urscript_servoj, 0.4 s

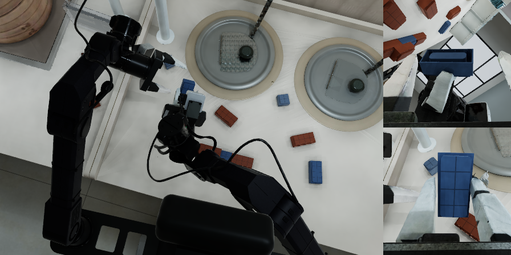R joints 62 136 -91 -25 -51 31, 398 100 128, 92 14 -35, 4 -96 -27, 32. L joints -6 132 -110 49 -63 -52, 429 134 128, -1 -90 -45, 63 -35 69, 80. Camera 121 28 967, 22 4 -97, 20 -98 0
servoj([1.0754, 2.3755, -1.5933, -0.4381, -0.8859, 0.5343]) # right
rq_move(175) # right
servoj([-0.1021, 2.2952, -1.9283, 0.8634, -1.0954, -0.9117]) # left
rq_move(53) # left

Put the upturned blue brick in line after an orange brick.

servoj([1.0759, 2.3716, -1.7520, 0.0442, -0.5197, 0.1376]) # right
rq_move(207) # right
servoj([0.1026, 2.1652, -1.8511, 0.8932, -0.6936, -0.5679]) # left
rq_move(54) # left
